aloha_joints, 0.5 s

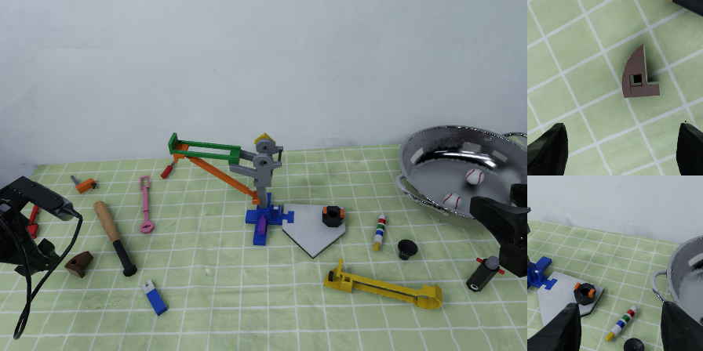R joints 22 34 -29 -13 23 14, 234 -221 273, 87 27 -40, 29 -96 0, 42. L joints 26 90 -52 -13 41 63, 308 412 103, 31 3 -95, -45 -87 -17, 59. Camera 13 14 547, 71 4 -70, 0 -100 -7
[0.462, 1.570, -0.915, -0.232, 0.721, 1.101, 0.59, 0.388, 0.598, -0.512, -0.227, 0.404, 0.239, 0.41]

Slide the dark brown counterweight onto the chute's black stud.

[0.501, 1.676, -1.015, -0.336, 0.836, 1.075, 0.60, 0.388, 0.598, -0.512, -0.227, 0.404, 0.239, 0.42]
